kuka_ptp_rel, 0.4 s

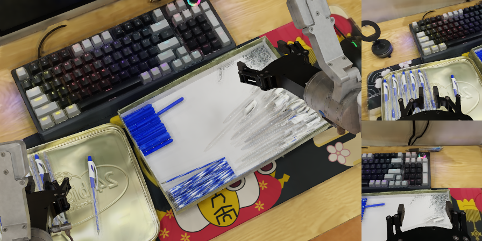R joints -7 19 -1 -125 31 59 -11, 468 -226 119, 81 12 -57, 13 -99 -2, 71. L joints 11 21 12 -128 -31 58 19, 425 169 90, 77 -16 -62, -20 -98 -1, 16. Camera 136 67 828, 37 -16 -91, -40 -91 0

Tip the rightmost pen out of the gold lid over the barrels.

L: PTP_REL {A1 2.45, A2 -1.01, A3 5.77, A4 -0.11, A5 2.55, A6 -1.63, A7 2.09}
L: GRIP(15.8)
